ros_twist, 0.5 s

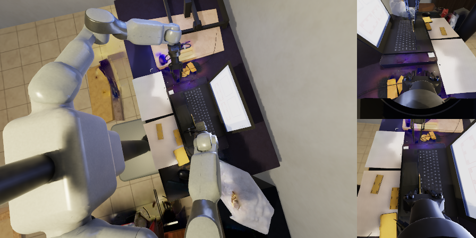R 467 47 61, 3 35 -94, 100 7 6, 29. L 434 381 15, -3 -57 -82, -100 4 0, 38. Camera 345 -11 989, 3 13 -99, 97 -24 0

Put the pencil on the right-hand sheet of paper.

right_twist: {linear: {x: 0.000, y: 0.001, z: -0.018}, angular: {x: 0.00, y: 0.01, z: -0.01}}
right_gripper: {position: 0.000}
left_twist: {linear: {x: 0.000, y: 0.000, z: 0.000}, angular: {x: 0.00, y: 0.00, z: 0.00}}
left_gripper: {position: 0.038}
